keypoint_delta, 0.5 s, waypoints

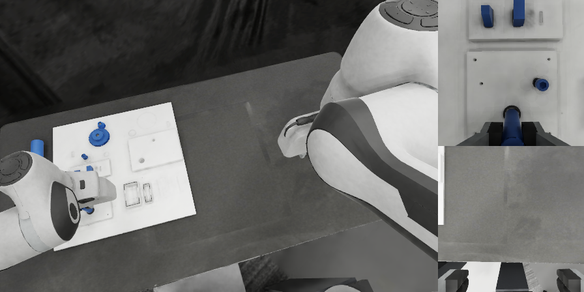R 198 474 228, 2 100 -3, 96 -1 29, 77. L -360 730 175, -1 100 0, 97 1 25, 15. Camera 790, -1 90 43, 100 1 0

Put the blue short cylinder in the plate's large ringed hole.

R500500500496500499504500501 L500506499495500501505500503
